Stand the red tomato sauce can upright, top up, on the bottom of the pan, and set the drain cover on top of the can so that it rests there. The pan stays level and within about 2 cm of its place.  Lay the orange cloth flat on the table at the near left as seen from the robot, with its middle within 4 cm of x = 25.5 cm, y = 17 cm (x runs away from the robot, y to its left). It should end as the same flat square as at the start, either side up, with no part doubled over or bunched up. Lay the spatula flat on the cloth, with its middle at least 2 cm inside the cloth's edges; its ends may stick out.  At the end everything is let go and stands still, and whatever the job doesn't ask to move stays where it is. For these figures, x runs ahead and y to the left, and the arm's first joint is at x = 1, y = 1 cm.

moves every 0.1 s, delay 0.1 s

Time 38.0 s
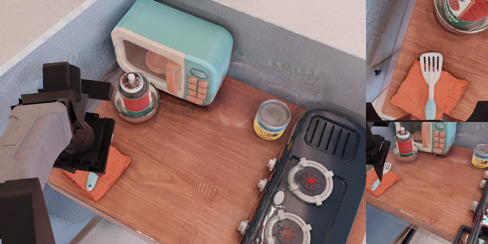C563 R455677316503598521599500486052

R498444486496500499516
R498453480494501499506
R498468479492501499509
R499478481492501499500
R499487485493501499500
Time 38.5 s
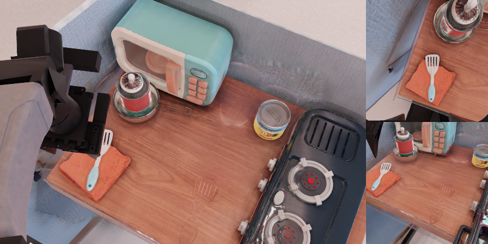C563 R454657316502597523599501487072

R500492489495501499500
R499495493497501499500
R499495496
R499495498
R499495499
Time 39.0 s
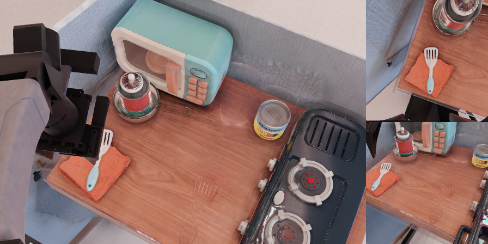C563 R454656313503598519599500487072

R500496500
R500497500
hold
hold
hold
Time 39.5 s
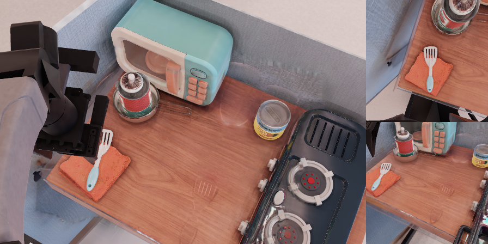C563 R454655313504598519599499486072

hold
hold
hold
hold
hold
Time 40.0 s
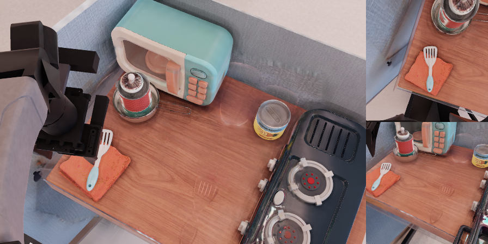C563 R454654313504598519599499486072

hold
hold
hold
hold
hold
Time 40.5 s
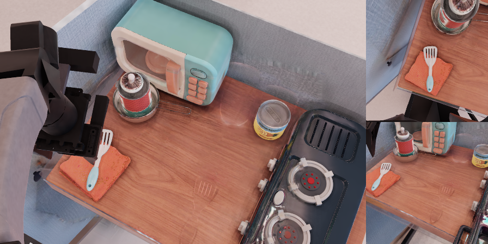C563 R454654313504598519599499486072

hold
hold
hold
hold
hold
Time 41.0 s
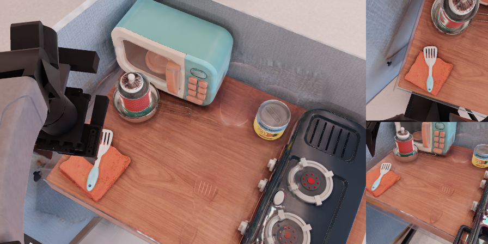C563 R454654313504598519599499486072

done
